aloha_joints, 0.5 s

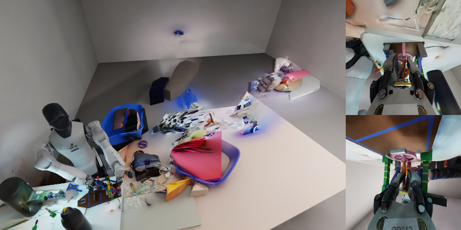R joints -159 98 122 -82 -137 0 1, 491 139 124, 37 60 -71, -86 51 -2, 7. L joints -21 -88 97 -57 -153 48 -40, 530 258 139, -3 -15 -99, 98 -20 0, 20. Camera 1532 217 1658, -66 42 -62, 53 85 0
[-0.366, -1.536, 1.687, -1.002, -2.665, 0.840, -0.704, 0.16, -2.768, 1.707, 2.137, -1.433, -2.389, -0.002, 0.019, 0.06]

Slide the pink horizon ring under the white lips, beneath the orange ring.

[-0.364, -1.536, 1.687, -1.001, -2.666, 0.839, -0.704, 0.16, -2.770, 1.705, 2.136, -1.435, -2.390, 0.000, 0.019, 0.18]
